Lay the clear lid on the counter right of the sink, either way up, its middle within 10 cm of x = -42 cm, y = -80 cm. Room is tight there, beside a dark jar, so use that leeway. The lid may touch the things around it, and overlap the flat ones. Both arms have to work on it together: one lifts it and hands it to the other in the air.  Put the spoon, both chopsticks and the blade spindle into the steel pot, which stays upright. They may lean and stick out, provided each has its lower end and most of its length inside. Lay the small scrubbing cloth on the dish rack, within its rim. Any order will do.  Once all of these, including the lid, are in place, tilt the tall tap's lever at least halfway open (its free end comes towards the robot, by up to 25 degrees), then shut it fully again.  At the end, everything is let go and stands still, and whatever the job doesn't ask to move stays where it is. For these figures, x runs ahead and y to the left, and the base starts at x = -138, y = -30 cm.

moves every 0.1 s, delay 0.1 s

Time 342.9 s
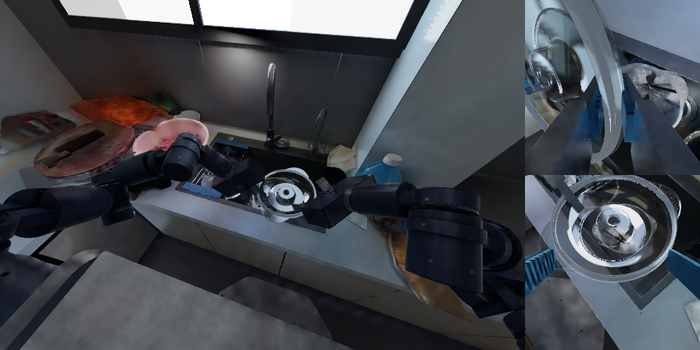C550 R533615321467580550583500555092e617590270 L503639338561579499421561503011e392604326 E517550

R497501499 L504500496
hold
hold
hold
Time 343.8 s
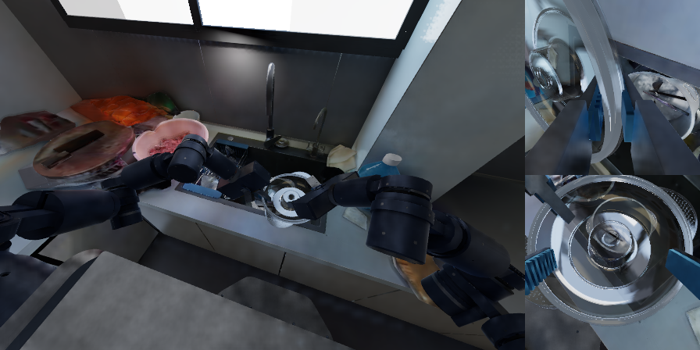C550 R530624328471583548584498555092e607596269 L506640335561579497421561505011e397607325 E517550

R492524514499500499500
R494520511
R494517510e488510494
R495514508e489510494
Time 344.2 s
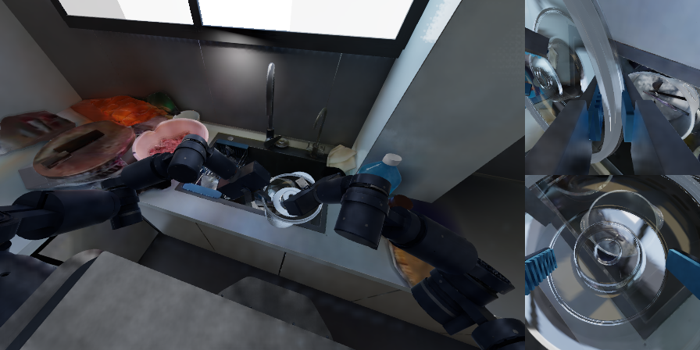C550 R527634335472584546584498554092e602599268 L506640335561579497421561505011e397607325 E517550

R496511504
R498505502
hold
hold
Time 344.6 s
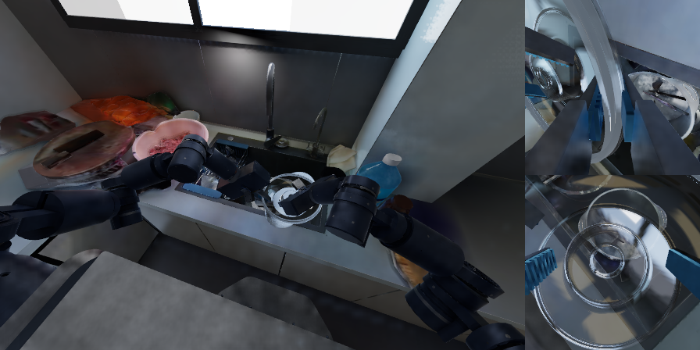C550 R526638337472584546584498554092e600602266 L506640335561579497421561505011e397607325 E517550

hold
R500500500500500500460
R500500500500500500460
R500500500500500500460
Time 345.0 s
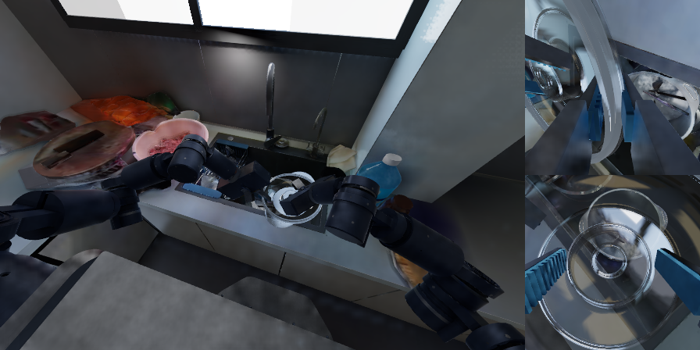C550 R525638337472584546584498554070e600602266 L506640335561579498421561504011e397607325 E517550

R501500501500500500460
R501500501500500500460
R500500500500500500460
hold
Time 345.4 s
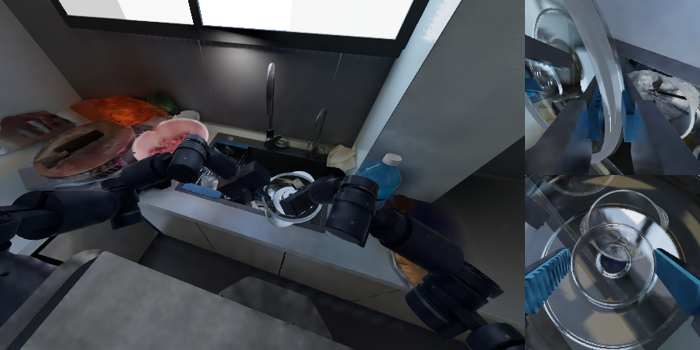C550 R525638337471584546584499555067e599602266 L506640336561579498421561504011e397607325 E517550

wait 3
L500500500500500500536
L500500500500500500536
L500500500499500500524
hold
hold
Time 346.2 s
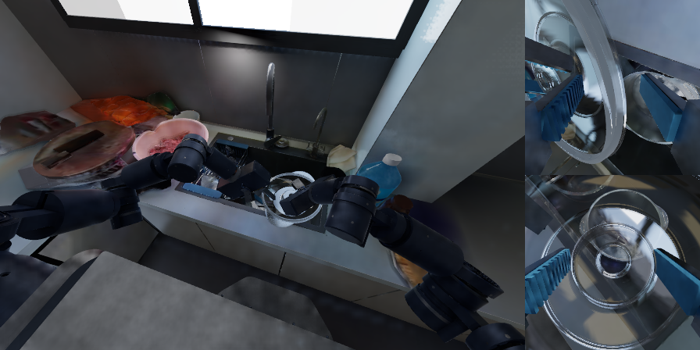C550 R525638337472584546584498554067e599602266 L506639335562579497421562505047e397607325 E517550

hold
hold
L494492501
L488485501
L482477502
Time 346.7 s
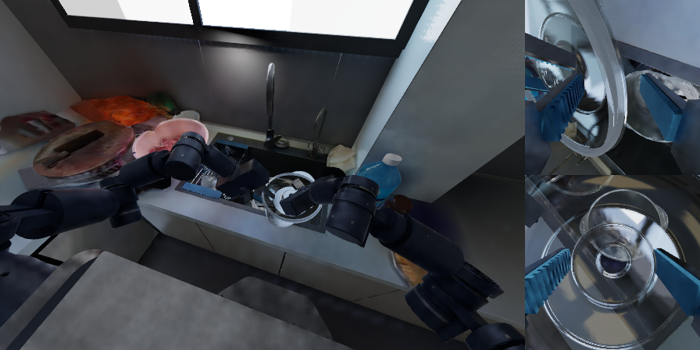C550 R525638337472584546584498554067e600602266 L505637335562578497422562505047e395606325 E517550

L477471502e488491503
R511501493 L480476513499492497500e485500496
R522501486500499501490 L485484523498485493500
R535503478501499501490 L488490531497481492500
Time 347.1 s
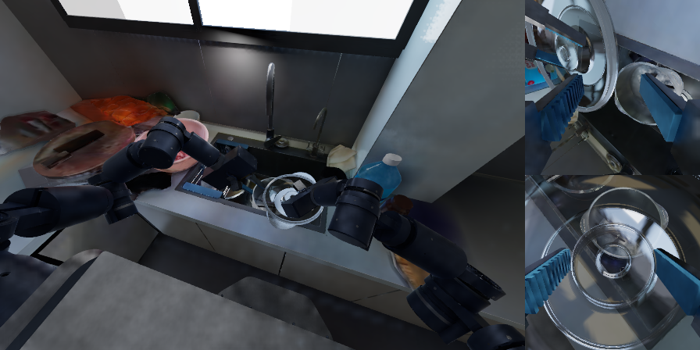C550 R528638334471584546583498555067e603604265 L496626339565576501424565498047e389604325 E517550

R543504472501498501490 L490493536496478491500
R547504472501498502490 L493495536496477490500
R547503472 L495497535496477490500
R546505471500499501490e551504469 L500499535496478490500
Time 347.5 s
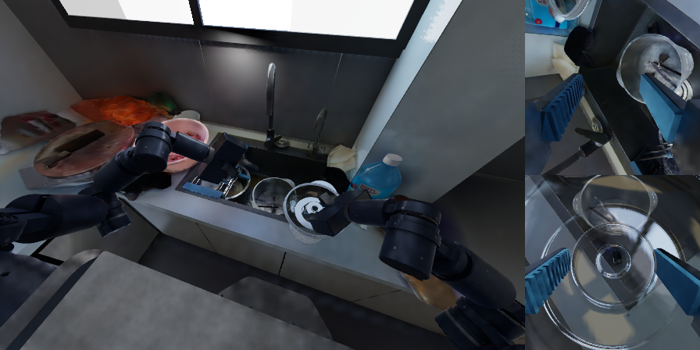C550 R546639323468582547582499558067e620611254 L492623355571567521439573469047e385611318 E517550

R546504470501498501490e554499465 L503500534496478490500
R544508474501498501490 L508502533497477490500
R539513478500499502490 L513504533497477490500
R531522484 L516505532496478490500e536520484
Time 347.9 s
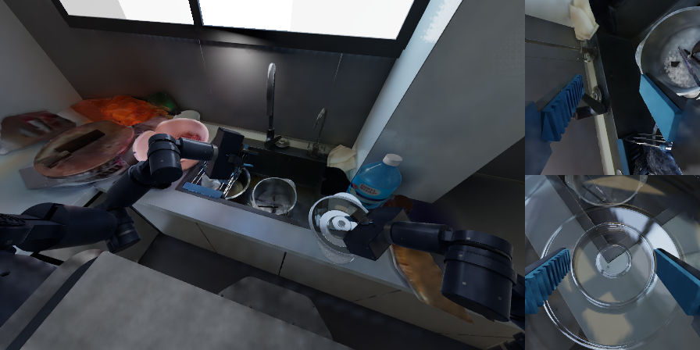C550 R565642311465581547580500560067e640612239 L494623371570557543467579448047e392620310 E517550

R524530488e531491467 L518506532496478490500e541516484
R518530492e527486476 L519506532497478491500
R515528496 L520506531496478490500
R507524497 L520506531496478490500
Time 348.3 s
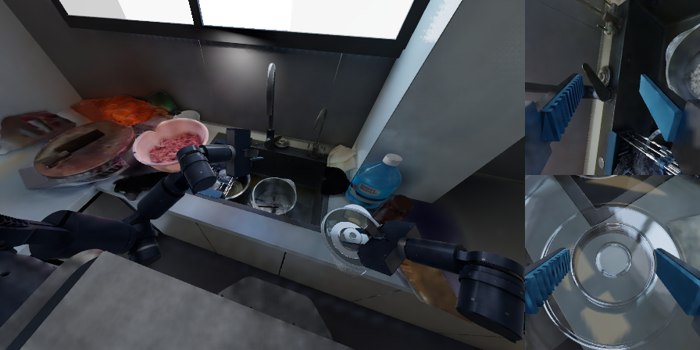C550 R575653307464581547580501560067e651610226 L501626386560551562500578437047e411627303 E517550

R502519498e509492495 L519506531497477490500
R502514500e511487501 L519506531497477490500
R502509501 L519506531496478490500
R500504500 L516503525497483492500
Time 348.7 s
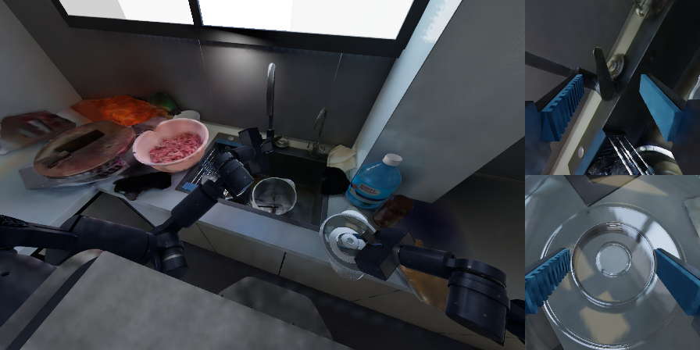C550 R575661306464581546580501560067e654609223 L509630399542547578534571439047e433627296 E517550

Re508488506 L512501518498487495500e520484509
Re508488506 L506499510499493498500e506491510
R501499502 L501498503
hold
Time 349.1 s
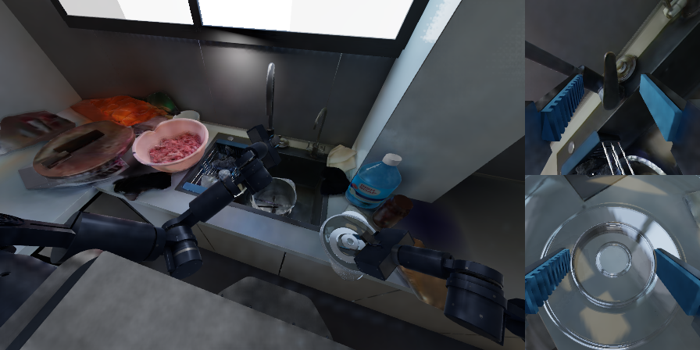C550 R576663306464581546580501560067e656606224 L513630406533546582548567443047e442622297 E517550

hold
hold
R500500500500500500522
R500500499500500500522
R500499500500500500516
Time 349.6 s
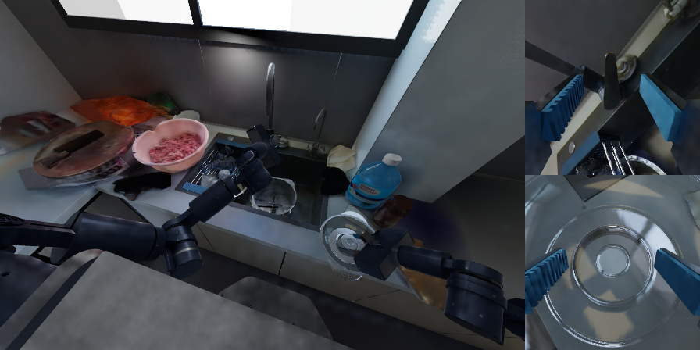C550 R576663306464581546580501560081e656606224 L513630406533546582548567443047e442622297 E517550

hold
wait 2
R503494496 L504505509
R506487492 L507509518
R509480488 L509512526
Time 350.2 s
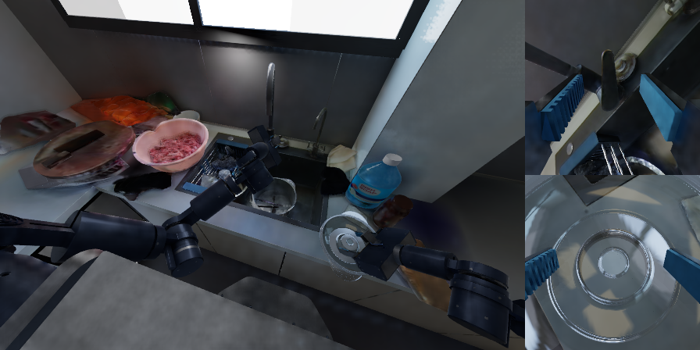C550 R576660305464581547580501560088e657605223 L514633409532547582548567443047e443620299 E517550

R511475485e518477494 L511515532e498480529
R513474485e519474493 L510512528e498479528
R514474486 L508509523
R510479488 L507507517
